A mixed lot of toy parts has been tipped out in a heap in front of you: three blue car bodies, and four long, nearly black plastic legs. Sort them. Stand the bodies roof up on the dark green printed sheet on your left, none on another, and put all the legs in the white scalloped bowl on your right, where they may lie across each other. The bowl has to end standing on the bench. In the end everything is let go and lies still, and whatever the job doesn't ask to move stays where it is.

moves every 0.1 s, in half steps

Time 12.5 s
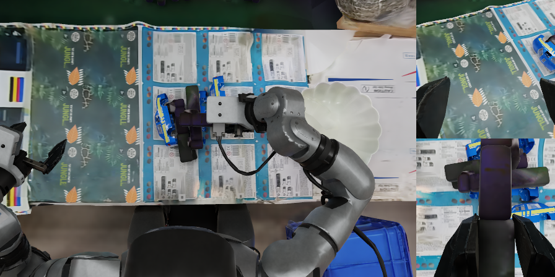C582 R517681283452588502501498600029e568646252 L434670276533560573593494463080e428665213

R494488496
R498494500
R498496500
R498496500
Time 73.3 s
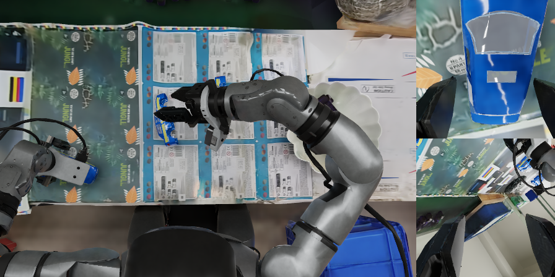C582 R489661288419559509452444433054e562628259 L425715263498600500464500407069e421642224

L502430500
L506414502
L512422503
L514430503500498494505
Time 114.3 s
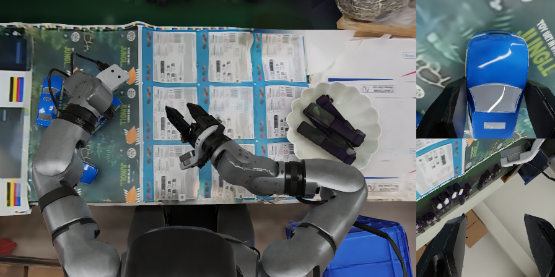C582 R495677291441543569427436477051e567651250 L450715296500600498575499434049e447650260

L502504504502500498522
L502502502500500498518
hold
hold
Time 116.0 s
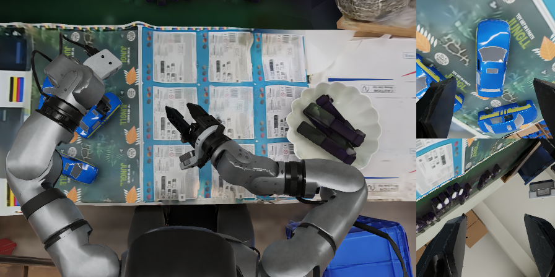C582 R495677291441543569427436477051e567651250 L450695297500600498575499434068e443638260

hold
hold
hold
hold
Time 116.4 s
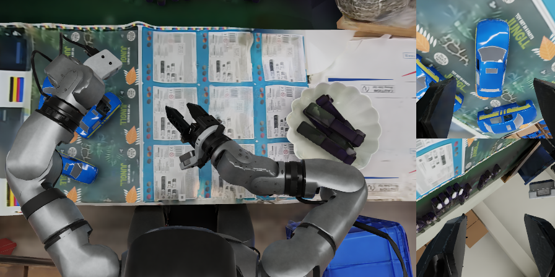C582 R495677291441543569427436477051e567651250 L450695297500600498575498434068e443638260

hold
hold
hold
hold
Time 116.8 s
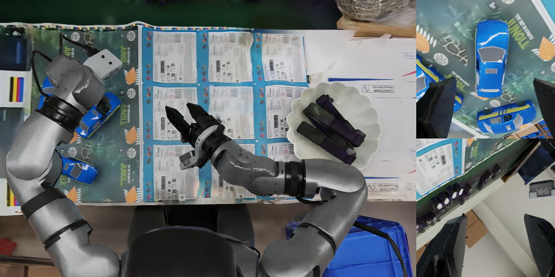C582 R495677291441543569427436477051e567651250 L450695297501600498575498434068e442638260

hold
hold
hold
hold
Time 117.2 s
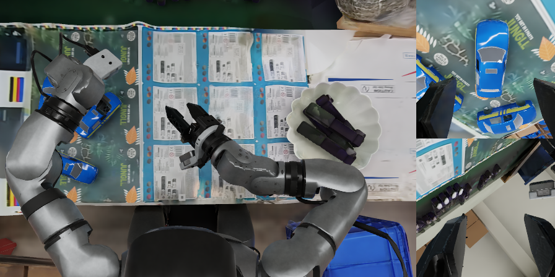C582 R495677291441543569427436477051e567651250 L450695297501600498575498434068e442638260

done
